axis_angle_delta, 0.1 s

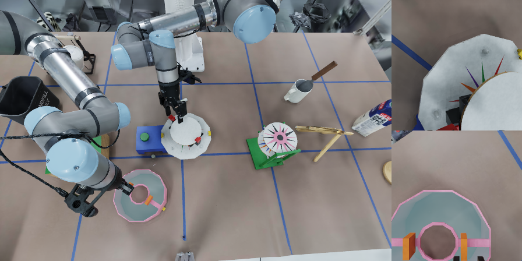R 740 -213 162, 0 0 -100, -55 -84 0, 24. L 476 -36 127, 44 7 -90, 67 64 37, 76. Camera 852 -1 823, -41 6 -91, 6 100 4

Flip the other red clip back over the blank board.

right position: 0.0 0.0 0.0; gripper: 2.4
left position: 0.3 0.2 -1.7; rotation: -0.77 -0.50 -0.39 0.1; gripper: 7.6
